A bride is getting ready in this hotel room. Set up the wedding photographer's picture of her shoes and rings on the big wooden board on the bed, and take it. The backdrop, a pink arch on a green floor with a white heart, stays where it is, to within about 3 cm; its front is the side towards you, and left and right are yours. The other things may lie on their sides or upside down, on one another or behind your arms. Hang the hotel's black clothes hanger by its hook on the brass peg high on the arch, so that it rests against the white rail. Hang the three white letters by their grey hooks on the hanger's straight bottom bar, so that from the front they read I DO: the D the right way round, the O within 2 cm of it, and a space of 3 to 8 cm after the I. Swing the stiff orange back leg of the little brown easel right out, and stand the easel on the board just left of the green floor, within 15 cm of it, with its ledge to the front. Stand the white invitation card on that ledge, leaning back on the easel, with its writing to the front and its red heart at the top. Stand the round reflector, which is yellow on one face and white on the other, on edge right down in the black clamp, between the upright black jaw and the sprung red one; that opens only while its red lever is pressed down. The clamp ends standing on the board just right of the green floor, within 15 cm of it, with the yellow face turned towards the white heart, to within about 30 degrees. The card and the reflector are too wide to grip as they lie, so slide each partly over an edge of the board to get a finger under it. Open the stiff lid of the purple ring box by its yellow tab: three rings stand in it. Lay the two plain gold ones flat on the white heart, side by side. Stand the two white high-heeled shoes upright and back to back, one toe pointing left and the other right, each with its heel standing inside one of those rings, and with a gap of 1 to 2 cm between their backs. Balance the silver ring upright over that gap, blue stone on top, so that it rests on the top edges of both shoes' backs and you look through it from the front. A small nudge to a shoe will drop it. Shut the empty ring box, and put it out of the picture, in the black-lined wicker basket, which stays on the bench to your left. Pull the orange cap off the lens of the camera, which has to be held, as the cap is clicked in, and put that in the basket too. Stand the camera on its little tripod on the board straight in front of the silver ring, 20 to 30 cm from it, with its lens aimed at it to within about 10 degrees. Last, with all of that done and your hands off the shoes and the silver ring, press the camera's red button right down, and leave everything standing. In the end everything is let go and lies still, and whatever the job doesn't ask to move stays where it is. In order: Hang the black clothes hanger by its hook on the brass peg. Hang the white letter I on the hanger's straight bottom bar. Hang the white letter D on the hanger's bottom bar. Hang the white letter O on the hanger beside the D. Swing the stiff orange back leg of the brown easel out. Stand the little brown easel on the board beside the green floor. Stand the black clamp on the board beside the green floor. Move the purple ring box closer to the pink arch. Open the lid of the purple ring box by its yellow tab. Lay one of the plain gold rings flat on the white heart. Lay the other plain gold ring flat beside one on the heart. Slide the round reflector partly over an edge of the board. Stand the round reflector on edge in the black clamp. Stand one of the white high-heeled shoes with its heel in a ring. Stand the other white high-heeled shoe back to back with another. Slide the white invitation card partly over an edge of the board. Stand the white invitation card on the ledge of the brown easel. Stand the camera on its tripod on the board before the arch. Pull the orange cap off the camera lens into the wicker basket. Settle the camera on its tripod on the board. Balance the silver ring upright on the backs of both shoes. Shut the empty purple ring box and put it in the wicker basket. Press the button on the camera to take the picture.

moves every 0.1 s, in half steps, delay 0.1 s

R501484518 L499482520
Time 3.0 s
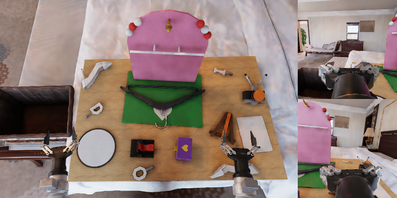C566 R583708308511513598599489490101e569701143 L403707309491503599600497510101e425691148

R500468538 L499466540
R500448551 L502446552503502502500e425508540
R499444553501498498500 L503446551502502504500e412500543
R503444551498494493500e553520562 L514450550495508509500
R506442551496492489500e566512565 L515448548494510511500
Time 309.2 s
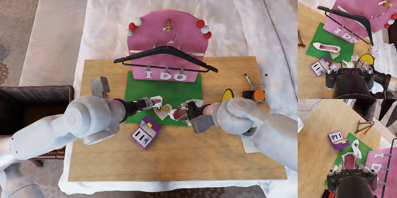C566 R522701320462586534468454583041e622616242 L496667317547576544581442512039e385655270

R511542544471524495490
R509542550471526495490
R503544551471526495490
R500542548474524494490
R499528530482514496490
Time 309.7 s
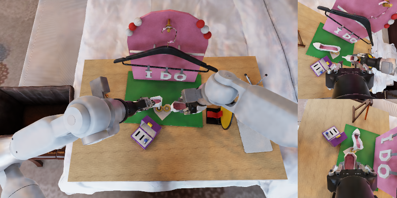C566 R524711332472594518488478597041e610617257 L496667317547576544581442512039e385655270

R499524524487512497490
R499524524484514498490
R497524523484512498490
R499520520488510498490
R500514510494506498490e476488514
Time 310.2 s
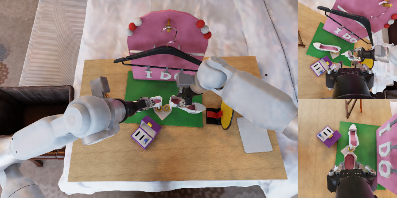C566 R523716339475597508499491600041e601619266 L496667317547576544581442512039e385655270

R499512504494504498490e474482513
R500508510494504498490
R500508513493504499490
R500512510493504499490
R499514507491506498490
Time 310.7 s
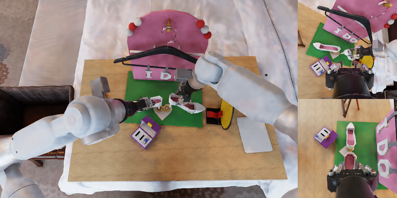C566 R523718342476597504503496600041e595618269 L496667317547576544581442512039e385655270

R498512503494504498490e474490513
R499508502e482486506
hold
hold
hold
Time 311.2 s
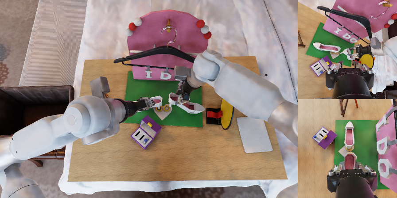C566 R523720343477597502506499600041e592617271 L496667317547576544581442512039e385655270

hold
R491512498
R486524499503500500490
R484532498
R485528493501500498490
R487522497e488498506
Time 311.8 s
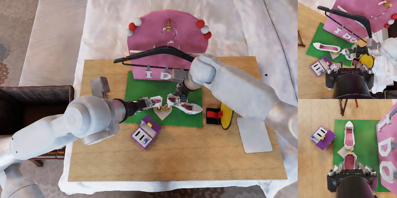C566 R521724343478597504506497600041e591619272 L496667317547576544581442512039e385655270

R488518496e488492506
R497516498
R500514500503498500490
R498514499
R501516496
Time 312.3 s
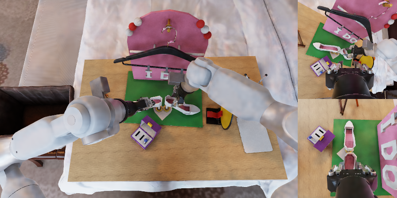C566 R518728343478597505505496600041e589619273 L496667317547576544581442512039e385655270

R502514497
R503510500e492492504
R503506500e492490501
hold
hold
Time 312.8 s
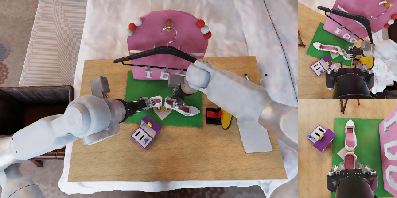C566 R519730343478597505505496600041e588619274 L496667317547576544581442512039e385655270

hold
hold
R500500500500502500516
R500500500500502500516
R498500499500500500513
hold
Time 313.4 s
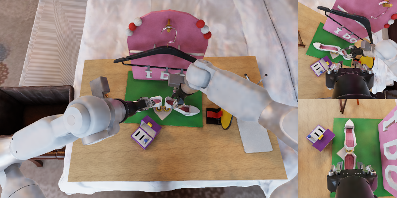C566 R519730343478597505506496600054e588618273 L496667317547576544581442512039e385655270

hold
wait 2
R504488498
R507476498
R514456498
R517442498
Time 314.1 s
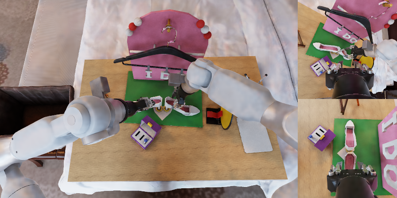C566 R519727342478597505505496600056e589616273 L496667317547576544581442512039e385655270

R516440500
R513444500
R507468498e499474492
R503488500e495484496
hold
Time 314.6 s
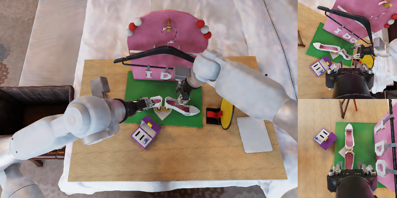C566 R522715342478597505506496600056e591609269 L496667317547576544581442512039e385655270

hold
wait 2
R525500494496506502500
R553502488493510505500
R576498488495516506500
R577494490496518505500
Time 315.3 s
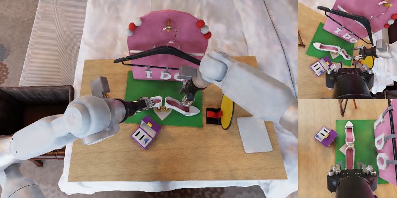C566 R528715340476597504510499599056e595609267 L496667317547576544581442512039e385655270

R570490492496516505500
R567484492498516506519
R572478493501516506519
R573474494501518506513e540482456
R547484496499512504500e518482474
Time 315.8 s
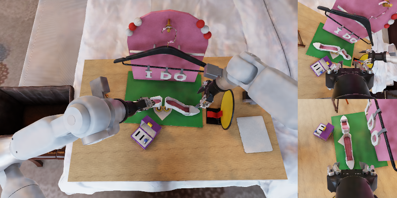C566 R546712339472596506524501597073e607608257 L496667317547576544581442512039e385655270

R560470499503514502500
R584450500503522505500
R602432504507528508500
R594428503508528506500
R590424502508528506500
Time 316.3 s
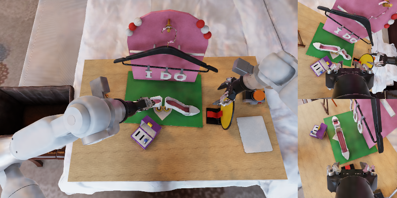C566 R564701339469594514541500591074e616604245 L496667317547576544581442512039e385655270

R587420503509530507500
R585428506508534506500
R581436511508534506500e518480445
R573460514505536504500e509480463
R576480517502540501500
